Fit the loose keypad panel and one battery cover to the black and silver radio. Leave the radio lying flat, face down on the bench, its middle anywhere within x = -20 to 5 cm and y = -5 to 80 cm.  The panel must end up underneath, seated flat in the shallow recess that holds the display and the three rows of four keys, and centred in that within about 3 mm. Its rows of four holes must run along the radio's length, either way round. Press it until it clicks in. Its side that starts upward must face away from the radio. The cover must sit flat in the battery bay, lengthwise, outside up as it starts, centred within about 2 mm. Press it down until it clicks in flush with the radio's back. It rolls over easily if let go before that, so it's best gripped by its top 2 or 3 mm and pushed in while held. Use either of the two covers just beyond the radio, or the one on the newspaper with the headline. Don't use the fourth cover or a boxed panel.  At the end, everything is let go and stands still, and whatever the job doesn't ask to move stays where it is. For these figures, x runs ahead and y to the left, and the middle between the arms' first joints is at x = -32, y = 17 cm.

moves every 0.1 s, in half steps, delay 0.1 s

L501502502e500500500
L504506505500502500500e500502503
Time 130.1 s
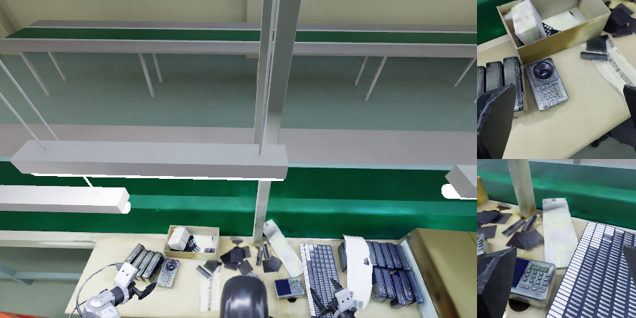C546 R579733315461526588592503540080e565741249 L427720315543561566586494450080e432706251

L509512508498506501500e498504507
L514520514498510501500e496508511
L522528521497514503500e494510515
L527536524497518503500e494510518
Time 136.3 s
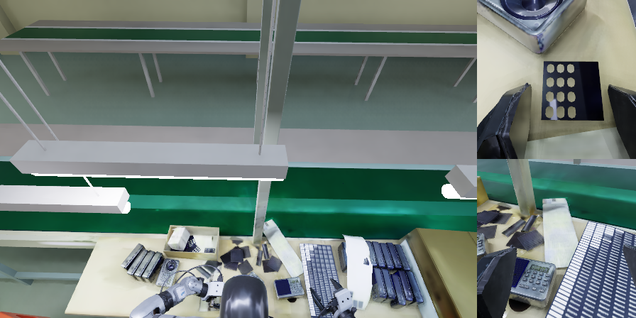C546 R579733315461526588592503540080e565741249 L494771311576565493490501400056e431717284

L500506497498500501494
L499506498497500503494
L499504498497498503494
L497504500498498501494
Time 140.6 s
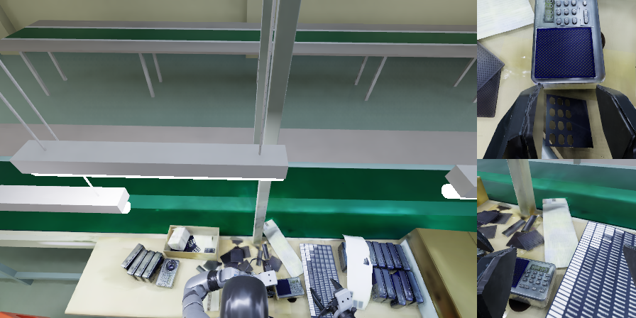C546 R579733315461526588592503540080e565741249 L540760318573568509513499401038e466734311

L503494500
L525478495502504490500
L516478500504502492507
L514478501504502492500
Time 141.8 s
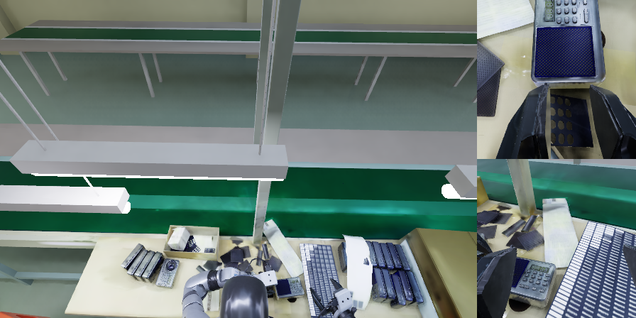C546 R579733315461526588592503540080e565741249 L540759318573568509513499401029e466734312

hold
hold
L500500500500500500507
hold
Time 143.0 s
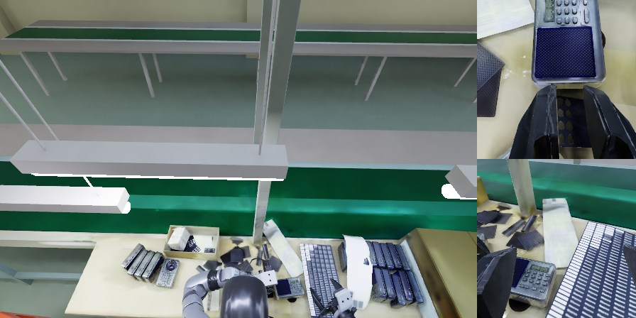C546 R579733315461526588592503540080e565741249 L540759318573568509513499401019e466734312

hold
hold
L500500500500500500507
hold
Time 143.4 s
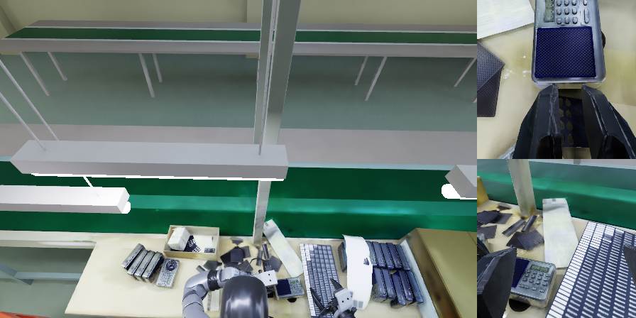C546 R579733315461526588592503540080e565741249 L540759318573568509513499401016e466734312

hold
L500500500500500500507
hold
hold
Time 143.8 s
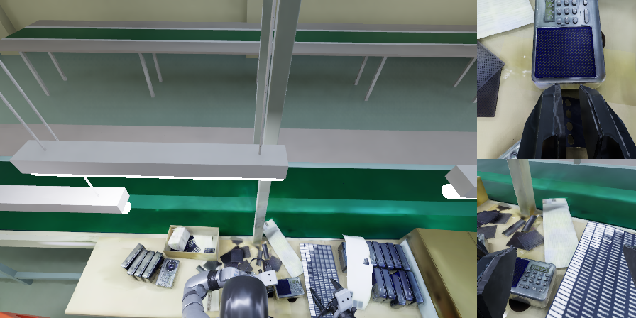C546 R579733315461526588592503540080e565741249 L540759318573568509513499401012e466734312

L500500500500500500507
hold
hold
L500500500500500500507
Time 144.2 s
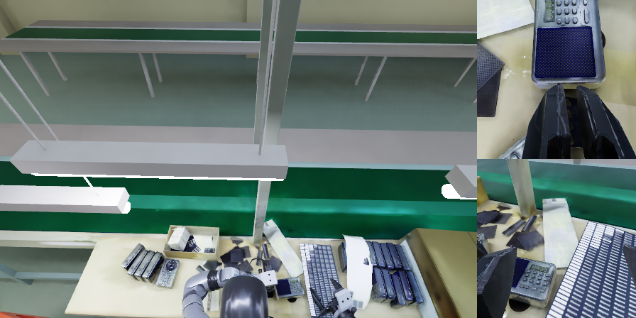C546 R579733315461526588592503540080e565741249 L540759318573568509513499401009e466734312

hold
hold
L500500500500500500507
hold
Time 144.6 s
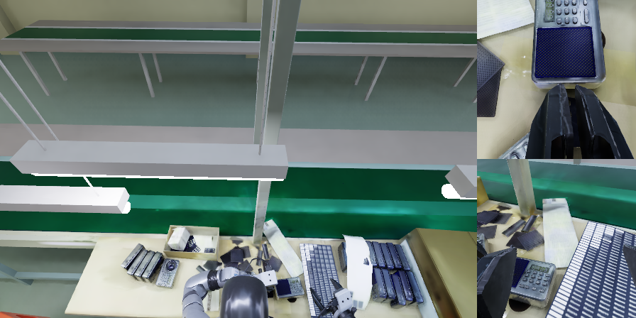C546 R579733315461526588592503540080e565741249 L540759318573568509513499401006e466734312

hold
L500500500500500500507
hold
hold
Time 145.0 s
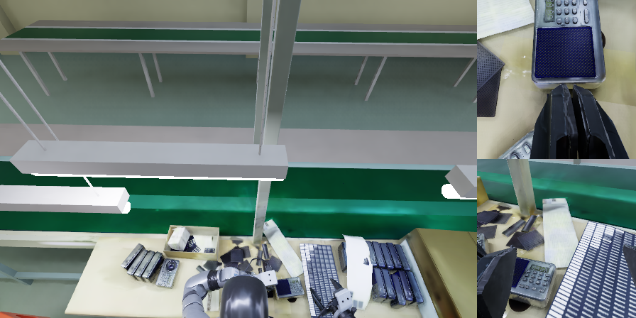C546 R579733315461526588592503540080e565741249 L540759318573568509513499401003e466734312

L500500500500500500507
hold
hold
L500500500500500500507
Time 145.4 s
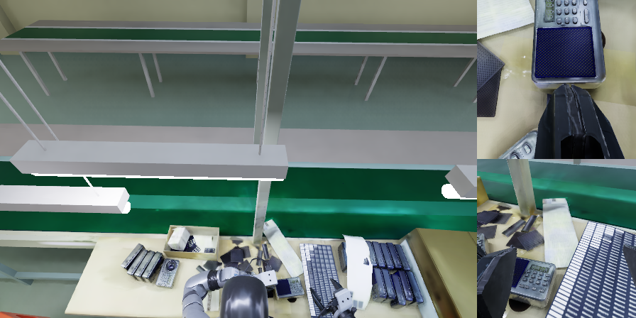C546 R579733315461526588592503540080e565741249 L540759318573568509513499401000e466734312

hold
L500500500500500500540
L500500500500500500540
L500500500500500500540
L500500500500500500540
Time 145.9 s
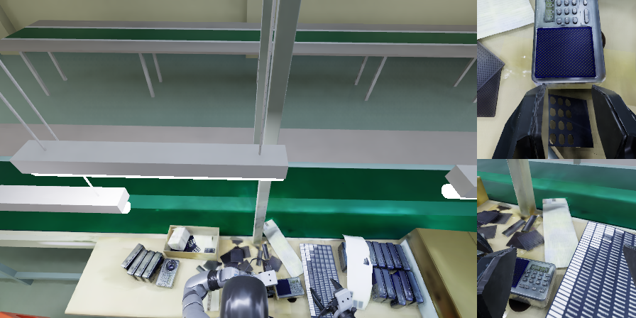C546 R579733315461526588592503540080e565741249 L540759318573568509513499401038e466734312

L500500500500500500535
L500500500500500500520
L500500500500500500506
hold
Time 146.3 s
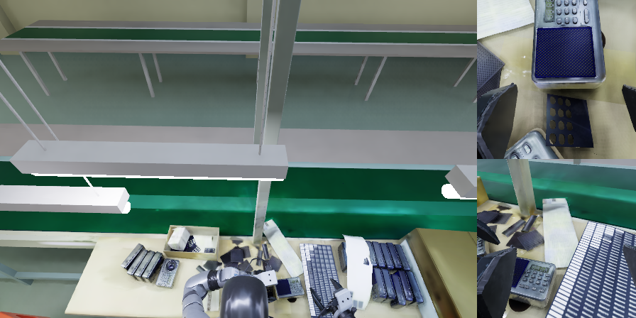C546 R579733315461526588592503540080e565741249 L540759318573568509513499401078e466734312

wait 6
L496502498508500506495
L493504495515502511495
L490506490520502518494
L490506490518502519494
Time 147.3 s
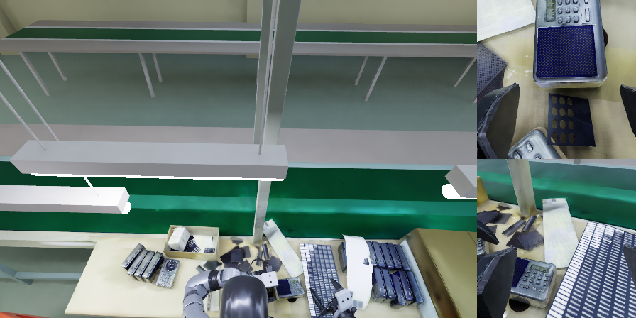C546 R579733315461526588592503540080e565741249 L540759318571570513513505401074e468734312

L488508489519504520494e520482515
L485506494519502520494e515476519
L485512489517504520494
L487516487514502520494
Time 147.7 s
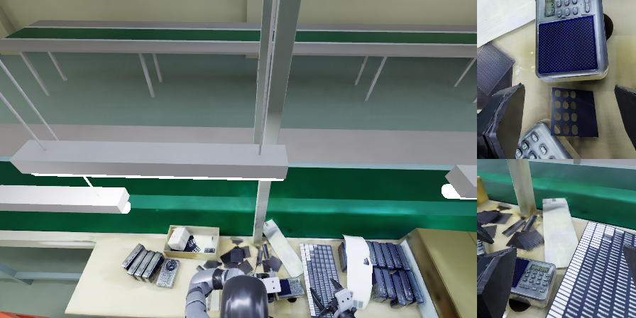C546 R579733315461526588592503540080e565741249 L539759318564574521511519402066e472731314

L490516490515502519494
L489516493514502517494e513474515
L489518496511502517494e507468518
L492520494509500514500
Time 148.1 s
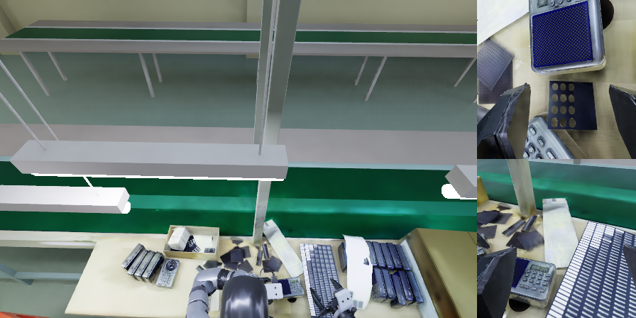C546 R579733315461526588592503540080e565741249 L538760317557577528507530405057e475730316

L494520492503500510500
L496516493504500507500
L496516498506500508500e508486506
L496514498506500508500e509484508
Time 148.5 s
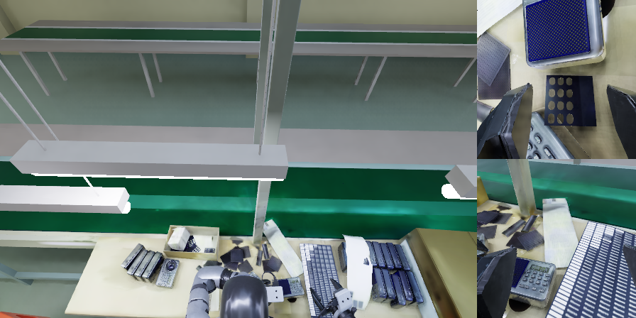C546 R579733315461526588592503540080e565741249 L537762316553579531505534406055e476727317

L496510498502500506500
L494510499
L496506501
L497504503
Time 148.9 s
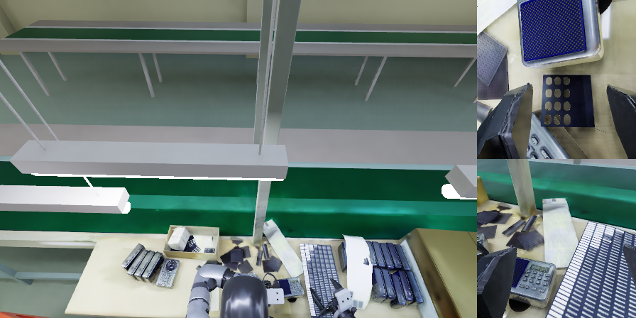C546 R579733315461526588592503540080e565741249 L537763315552579532504536407055e477725318

L497504503
L497504503
hold
hold
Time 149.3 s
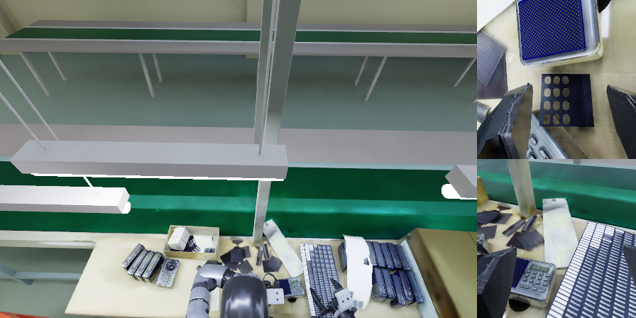C546 R579733315461526588592503540080e565741249 L537764315551580532504535406055e477725318

hold
hold
L497504503
L495510507
L495512507
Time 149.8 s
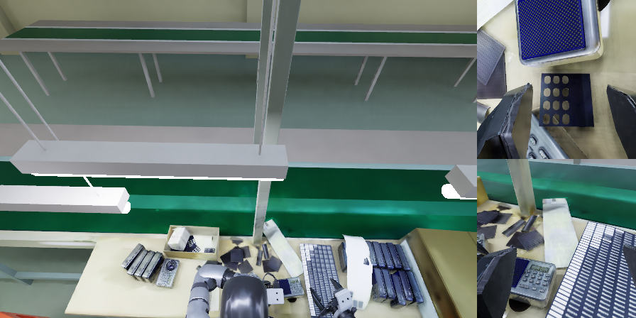C546 R579733315461526588592503540080e565741249 L537764316551580532504535406055e477726318

L497510505
L497506503
L497506503
L498506501
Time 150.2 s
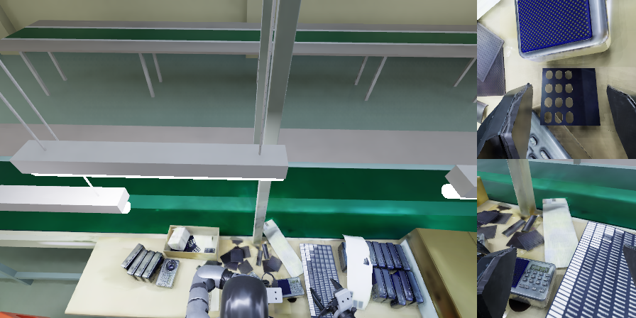C546 R579733315461526588592503540080e565741249 L536766317551580532504535406055e475726318

L498508501
L498508501
L498506501
hold
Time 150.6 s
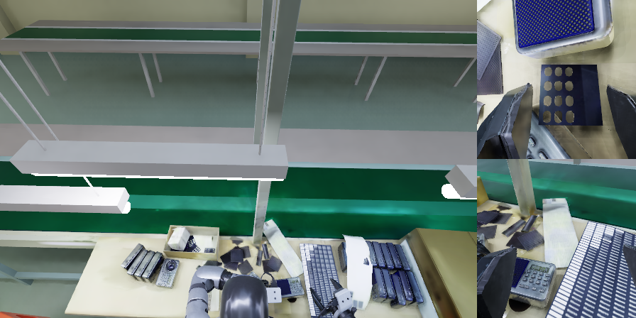C546 R579733315461526588592503540080e565741249 L535768317551580532504535406055e475727317

hold
hold
hold
hold
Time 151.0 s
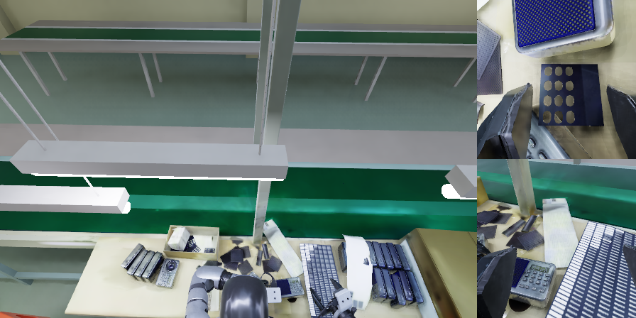C546 R579733315461526588592503540080e565741249 L535768317551580532504535406055e474727317

hold
L500498497
L500498497
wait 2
L502498499500500500495
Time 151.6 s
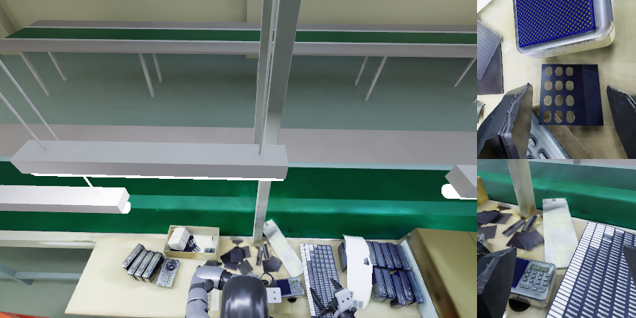C546 R579733315461526588592503540080e565741249 L535768317551580533504536407055e474727317

L502498499500500500495
L500500500500500500494
L500500500500500500494
L500498500500500500494
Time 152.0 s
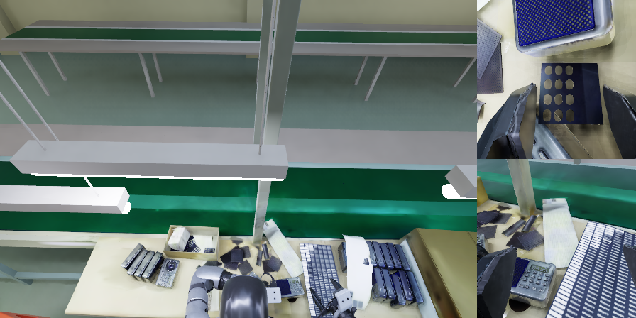C546 R579733315461526588592503540080e565741249 L535768317551580533504536407048e474727317

L500498500500500500494
L500498500500500500494
L500500500500500500495
L500500500500500500495
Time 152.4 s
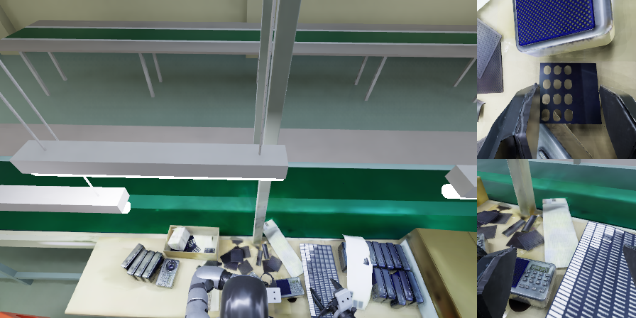C546 R579733315461526588592503540080e565741249 L535768317551580533504536407043e474727317

L501500502500500500507
hold
hold
hold
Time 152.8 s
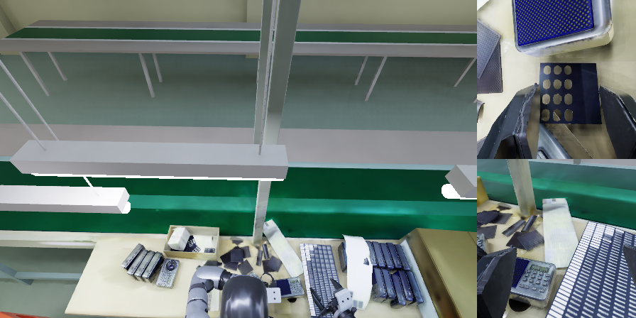C546 R579733315461526588592503540080e565741249 L535768317551580532504535406043e474727317

hold
L502492499
L502484496
L501476494497500497500
L501472494493500495500
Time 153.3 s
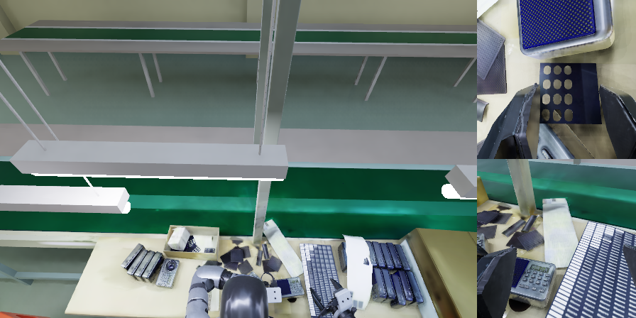C546 R579733315461526588592503540080e565741249 L535766317551580533504536407043e474726318

L502464496487500487500
L502460499483498483500
L508464501481498480500
L517468502481498480500e478490502
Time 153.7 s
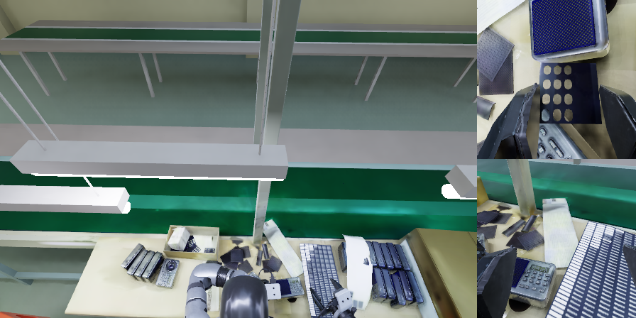C546 R579733315461526588592503540080e565741249 L536760317556578527507528404043e472724318

L524480507481498480500
L527486511481496480500
L532492517481496480500
L531494519482496481500
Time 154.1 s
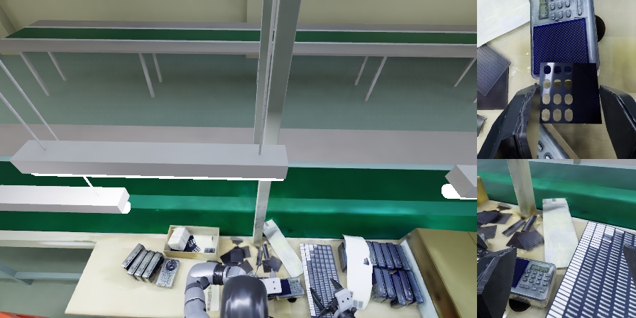C546 R579733315461526588592503540080e565741249 L540757316565574517509515402043e470724318

L521496516490496488500
L519496513490496488500
L517496512490496488500
L520496512489496486500
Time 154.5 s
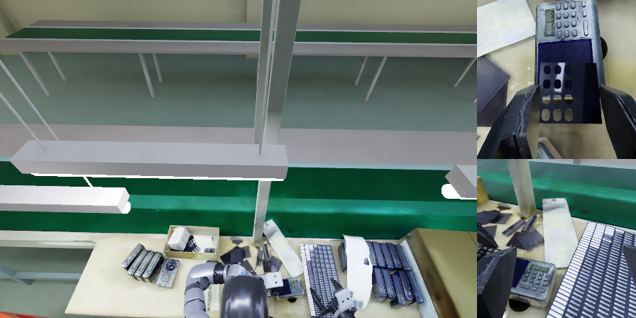C546 R579733315461526588592503540080e565741249 L544757319570570513512506401043e469725318

L513496510494498492500
L510496510495498494500
L511496507494498492500
L514494507492498491500
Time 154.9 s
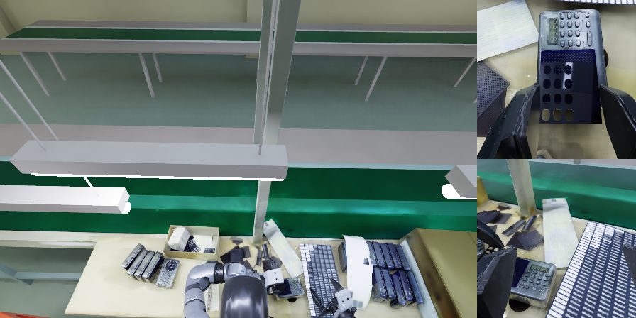C546 R579733315461526588592503540080e565741249 L546757320573568510513501401043e469726317

L514496507492498491500
L514496507494498492500
L512496505495498494500
L508496504
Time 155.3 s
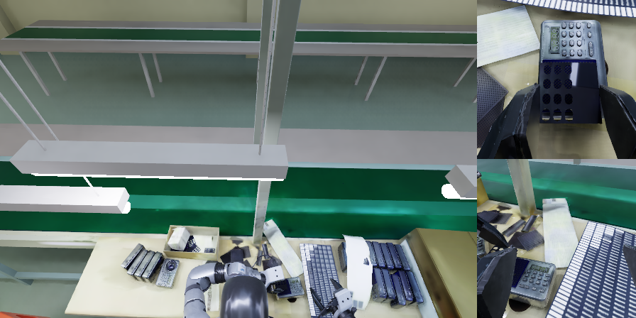C546 R579733315461526588592503540080e565741249 L548757321575565508514496401043e469727317

L503496503
L501496502
L501496502
hold
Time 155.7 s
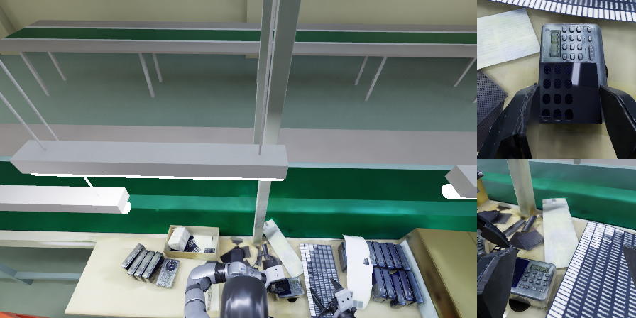C546 R579733315461526588592503540080e565741249 L548757321576565508514495401043e470727317

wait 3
L524504504
L549506506502500499500
L563510510
L554514512
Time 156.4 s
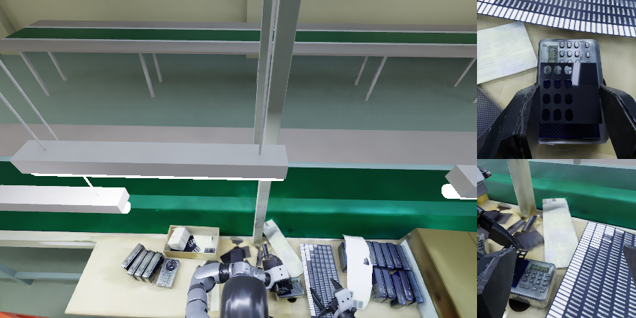C546 R579733315461526588592503540080e565741249 L554756321577563507514494401043e474727317

L539514512
L530516511
L525516508
L519512505
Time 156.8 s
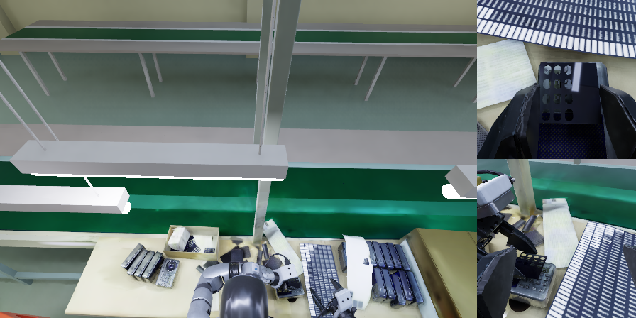C546 R579733315461526588592503540080e565741249 L561758323577563508515495401043e481727317

L508514504
L501516502
L502518499
L500518497
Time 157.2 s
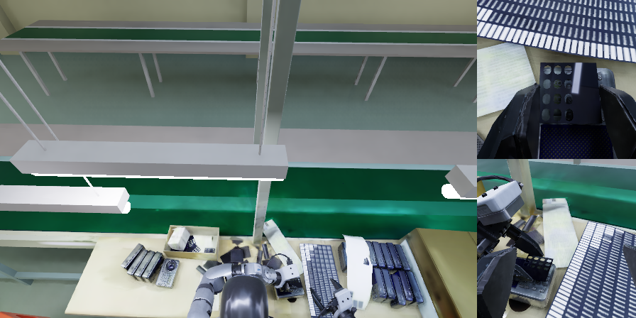C546 R579733315461526588592503540080e565741249 L563760324577563509515495401043e483727317

L500516497
L502514496
L502516496
L500518497
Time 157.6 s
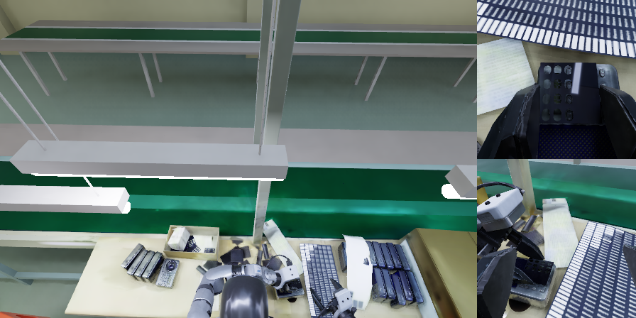C546 R579733315461526588592503540080e565741249 L563762323577563509515495401043e483728316

L499514498
L496512498
L496512498
L496512498
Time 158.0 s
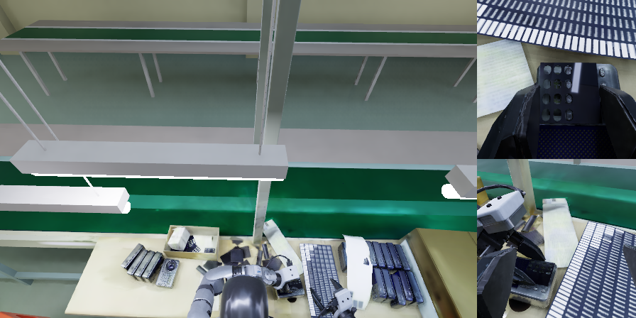C546 R579733315461526588592503540080e565741249 L564762323578562509515495401043e483728316

L496512498
L496512498
L496510498
L496510498
